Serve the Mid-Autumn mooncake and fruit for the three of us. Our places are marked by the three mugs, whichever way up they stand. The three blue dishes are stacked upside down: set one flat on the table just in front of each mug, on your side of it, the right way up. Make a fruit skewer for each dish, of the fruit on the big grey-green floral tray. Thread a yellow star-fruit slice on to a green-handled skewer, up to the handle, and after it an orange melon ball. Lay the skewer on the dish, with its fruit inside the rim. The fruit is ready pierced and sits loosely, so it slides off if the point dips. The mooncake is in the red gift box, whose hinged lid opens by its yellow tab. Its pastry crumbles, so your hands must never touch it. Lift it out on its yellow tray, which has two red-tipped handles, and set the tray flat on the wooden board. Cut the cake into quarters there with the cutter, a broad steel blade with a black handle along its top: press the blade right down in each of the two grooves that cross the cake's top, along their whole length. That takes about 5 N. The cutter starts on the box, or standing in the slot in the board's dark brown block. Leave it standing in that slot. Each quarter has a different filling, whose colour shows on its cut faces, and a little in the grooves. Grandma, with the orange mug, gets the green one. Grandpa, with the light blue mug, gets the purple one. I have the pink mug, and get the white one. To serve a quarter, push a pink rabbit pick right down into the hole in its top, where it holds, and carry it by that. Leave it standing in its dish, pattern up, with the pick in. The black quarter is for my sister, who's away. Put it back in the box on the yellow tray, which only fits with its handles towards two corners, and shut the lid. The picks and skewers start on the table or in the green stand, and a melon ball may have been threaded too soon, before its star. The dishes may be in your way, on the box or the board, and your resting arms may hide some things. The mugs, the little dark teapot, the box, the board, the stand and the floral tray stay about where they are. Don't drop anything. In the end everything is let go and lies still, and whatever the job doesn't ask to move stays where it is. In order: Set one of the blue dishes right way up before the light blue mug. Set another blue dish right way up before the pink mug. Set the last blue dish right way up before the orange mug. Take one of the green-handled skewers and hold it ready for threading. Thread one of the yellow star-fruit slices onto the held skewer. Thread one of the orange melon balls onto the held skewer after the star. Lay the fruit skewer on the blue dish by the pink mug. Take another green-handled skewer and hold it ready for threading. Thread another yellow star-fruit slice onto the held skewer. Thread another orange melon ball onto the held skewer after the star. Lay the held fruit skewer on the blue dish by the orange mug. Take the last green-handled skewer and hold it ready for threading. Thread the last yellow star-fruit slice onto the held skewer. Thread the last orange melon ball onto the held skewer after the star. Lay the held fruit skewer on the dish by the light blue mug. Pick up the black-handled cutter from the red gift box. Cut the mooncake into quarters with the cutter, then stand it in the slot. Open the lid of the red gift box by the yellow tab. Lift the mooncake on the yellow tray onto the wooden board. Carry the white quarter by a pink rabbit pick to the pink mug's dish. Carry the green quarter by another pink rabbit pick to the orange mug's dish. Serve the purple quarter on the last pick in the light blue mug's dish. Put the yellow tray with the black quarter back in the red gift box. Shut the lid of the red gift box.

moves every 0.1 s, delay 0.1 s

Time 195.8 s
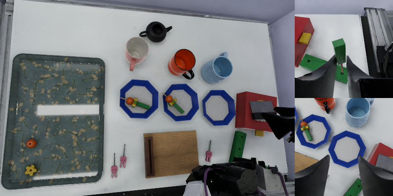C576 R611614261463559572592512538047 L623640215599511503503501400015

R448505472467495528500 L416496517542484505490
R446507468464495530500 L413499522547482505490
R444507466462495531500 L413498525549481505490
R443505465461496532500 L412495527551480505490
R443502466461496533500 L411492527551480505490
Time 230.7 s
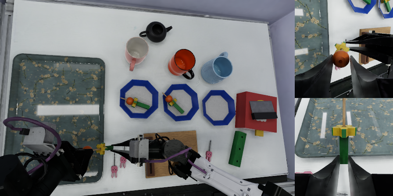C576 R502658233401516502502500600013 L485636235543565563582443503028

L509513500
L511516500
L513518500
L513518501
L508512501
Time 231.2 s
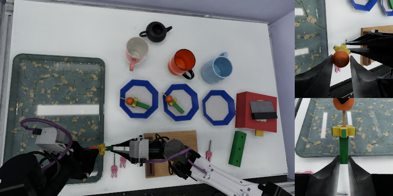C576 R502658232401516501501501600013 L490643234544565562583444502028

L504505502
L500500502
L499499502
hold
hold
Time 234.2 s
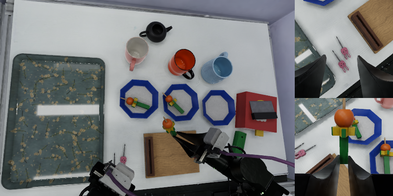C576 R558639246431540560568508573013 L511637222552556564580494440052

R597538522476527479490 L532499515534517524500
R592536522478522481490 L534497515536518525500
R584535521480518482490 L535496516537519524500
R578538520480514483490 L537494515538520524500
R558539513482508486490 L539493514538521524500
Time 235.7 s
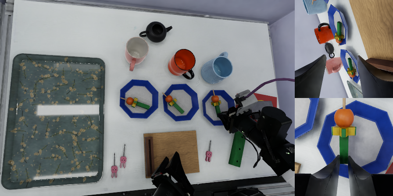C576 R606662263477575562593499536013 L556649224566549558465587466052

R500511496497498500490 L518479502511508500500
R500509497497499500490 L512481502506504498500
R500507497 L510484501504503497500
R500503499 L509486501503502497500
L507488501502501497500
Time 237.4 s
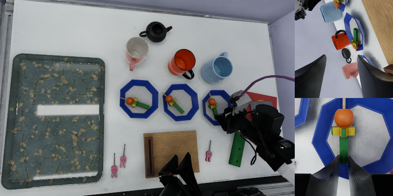C576 R607669260478581554593500537013 L560644225570543557463590477052

R502505499497500498490
R502505497497500498490
R503505497497500498490
R503505497497500498490
R503505496496500498490
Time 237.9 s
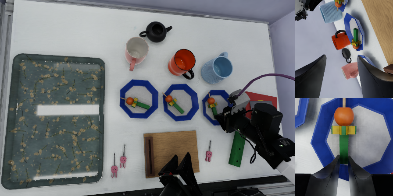C576 R607669261478581554593500538013 L560644225570543557463590477052

R503505496496500499490
R503505496496501499490
R503505495496501499490
R503505494496501498490
R503505494496501498490
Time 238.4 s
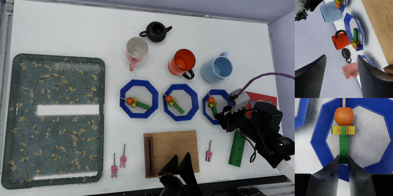C576 R607669262478581554592500538013 L560644225570543557463590477052

R502504494497501499490
R502505493497500499490
R502504494
R502505494
R502504494
R501504494
R501504495
R501502495498500499514
R501501495498500499514
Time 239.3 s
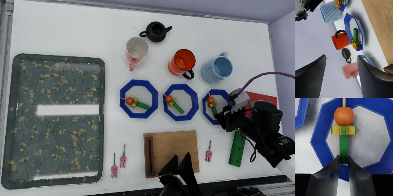C576 R607669262478582553592500538013 L560644225570543557463590477052

R501500496499500499513
R498491506504500501500
R497480510507500502500
R497472509507500502500
R498459507508500502500
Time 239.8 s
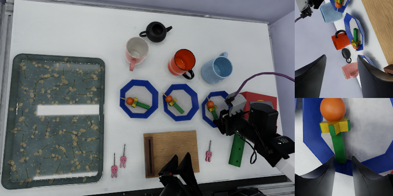C576 R608673256481588544593501537026 L560644225570543557463590477052

R499445508509499502500
R502436510511490501500
R505436510511480499500
R508445508510467497500
R506451506509457496500
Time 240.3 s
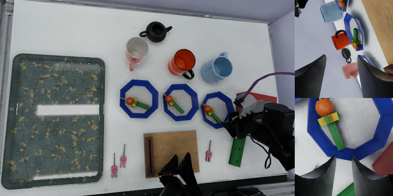C576 R613660254480589541588498547026 L560644225570543557463590477052

R506456506507450495500
R507458507506447495500
R513465509502446493500
R520473508497447491500
R530480510492450488500
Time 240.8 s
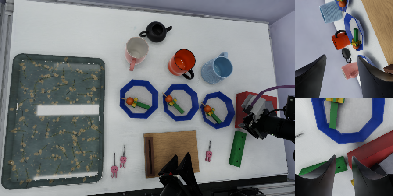C576 R621649255472593522550495586026 L560644225570543557463590477052

R538484512488453485500
R546490513485460482500
R552494513483466478500
R547495510485474480500
R540493508488480482500
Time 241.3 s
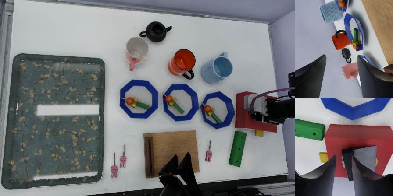C576 R638650260489599488508512599026 L560644225570543557463590477052

R526490506495486489500
R514487506501492493500
R506487506504495497500
R502488508506498498500
R501488510507499499500
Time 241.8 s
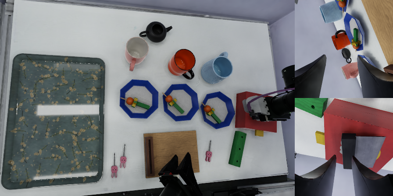C576 R644650259500597478499522597026 L560644225570543557463590477052

R500489511507499500500
R500489511507499500500
R499492508506500500500
R499494505504500500500
R499495503504500500500
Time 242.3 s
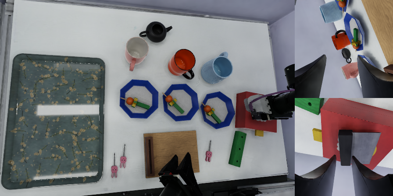C576 R644649261501598481498519598026 L560644225570543557463590477052

R499495503503500500500
R500496503503500500500
R500498501
R499500501
hold
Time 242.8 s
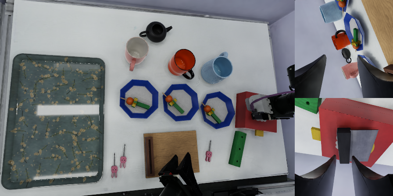C576 R644647262501599484498516599026 L560644225570543557463590477052

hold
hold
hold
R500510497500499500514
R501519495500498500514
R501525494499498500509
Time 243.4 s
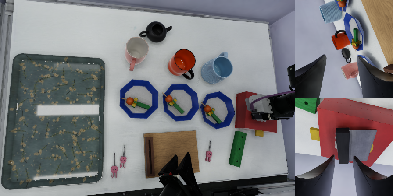C576 R644649261501599484498516599039 L560644225570543557463590477052

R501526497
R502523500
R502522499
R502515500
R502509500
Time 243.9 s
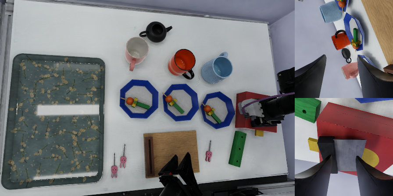C576 R644657260501599483496517598039 L560644225570543557463590477052

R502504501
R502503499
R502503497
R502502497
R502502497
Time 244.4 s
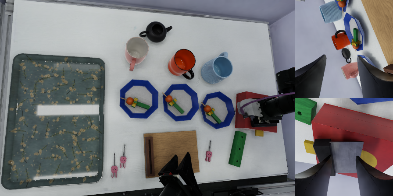C576 R644658261501599485496515599039 L560644225570543557463590477052

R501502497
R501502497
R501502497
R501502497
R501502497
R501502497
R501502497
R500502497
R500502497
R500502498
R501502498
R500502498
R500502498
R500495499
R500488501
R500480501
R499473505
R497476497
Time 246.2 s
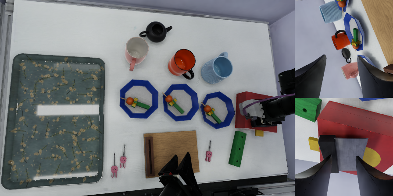C576 R645654260501599484497516599039 L560644225570543557463590477052

R495482485
R494488476
R494486474
R495486486504499499500
R497489495504499500500
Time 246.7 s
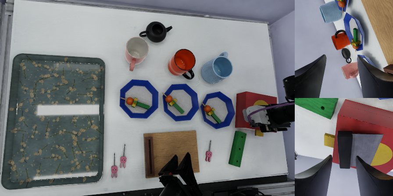C576 R644650251500598481497519598039 L560644225570543557463590477052

R497494503503499500500
R498496504
R498496504
R498496504
R498496504
R498496504
R498496504
R499496504
R500496504
R500497503
R499498502
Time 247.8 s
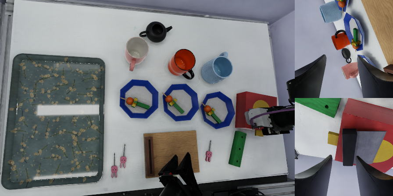C576 R644649252501599483497517599039 L560644225570543557463590477052

hold
hold
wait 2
R498506502500499500507
R496512504500499500507
R496517504500499500506
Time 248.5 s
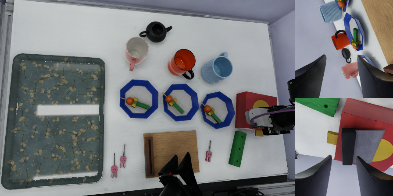C576 R644649252501599484496516599045 L560644225570543557463590477052

R497522502
R498524499
R499523499
R500522499
R500522499
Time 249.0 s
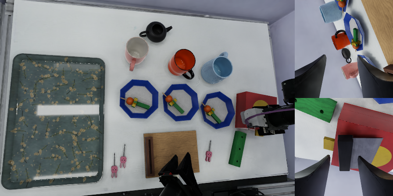C576 R643654253501599485495515599046 L560644225570543557463590477052

R500518498
R500514499
R500511499
R500510498
R499510497
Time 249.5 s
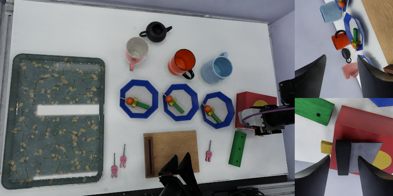C576 R643656253501599486495514599046 L560644225570543557463590477052

R499510496
R500509497
R500507498
R500505500
R500504499
